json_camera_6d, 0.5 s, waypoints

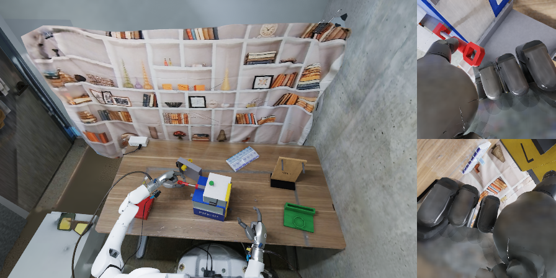R 205 412 1173, -50 -46 73, -85 41 -33, 93, tips -71 -102 236, -71 -214 237, -21 -135 138, -1 -137 134, 13 -143 127. L -138 256 1252, 87 45 18, 12 -56 82, 14, tips -59 154 215, -60 177 215, -33 154 123, -15 157 118, 1 164 112. Camera 1343, -1 -64 -77
{"right": {"position": [0.205, 0.412, 1.173], "rotation": [0.148, 0.788, 0.597, -0.850, 0.410, -0.330], "gripper": 0.093, "thumb": [-0.071, -0.102, 0.236], "index": [-0.071, -0.214, 0.237], "middle": [-0.021, -0.135, 0.138], "ring": [-0.001, -0.137, 0.134], "little": [0.013, -0.143, 0.127]}, "left": {"position": [-0.138, 0.256, 1.252], "rotation": [-0.472, 0.696, 0.541, 0.115, -0.560, 0.820], "gripper": 0.014, "thumb": [-0.059, 0.154, 0.215], "index": [-0.060, 0.177, 0.215], "middle": [-0.033, 0.154, 0.123], "ring": [-0.015, 0.157, 0.118], "little": [0.001, 0.164, 0.112]}}

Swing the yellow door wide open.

{"right": {"position": [0.205, 0.412, 1.173], "rotation": [0.150, 0.787, 0.599, -0.850, 0.412, -0.328], "gripper": 0.095, "thumb": [-0.071, -0.102, 0.236], "index": [-0.070, -0.214, 0.237], "middle": [-0.021, -0.135, 0.138], "ring": [-0.001, -0.137, 0.134], "little": [0.013, -0.143, 0.127]}, "left": {"position": [-0.116, 0.260, 1.248], "rotation": [-0.475, 0.695, 0.539, 0.115, -0.559, 0.821], "gripper": 0.000, "thumb": [-0.059, 0.153, 0.215], "index": [-0.060, 0.177, 0.215], "middle": [-0.033, 0.154, 0.123], "ring": [-0.015, 0.157, 0.118], "little": [0.001, 0.164, 0.112]}}
